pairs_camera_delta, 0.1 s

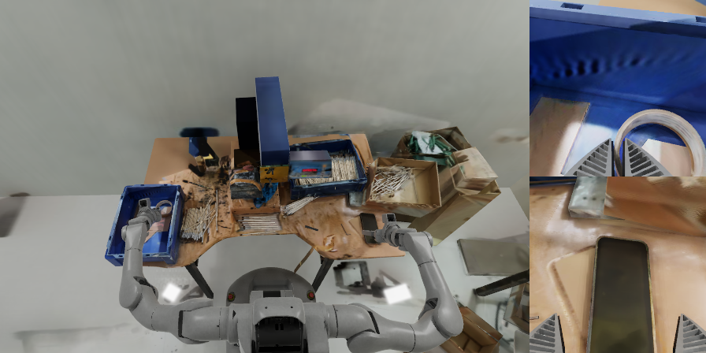R 549 275 1483, -1 10 99, 100 -3 1, 110. L -579 176 1587, -14 -12 98, 98 -18 12, 9. Camera 1445, 0 -56 -83

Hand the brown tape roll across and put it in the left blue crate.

R: position x=+3 y=+1 z=+3 rotation rx=-0.2 ry=+0.2 rz=+0.4 grip=+1 | L: position x=+0 y=+1 z=+4 rotation rx=+0.1 ry=+0.0 rz=-0.1 grip=-2
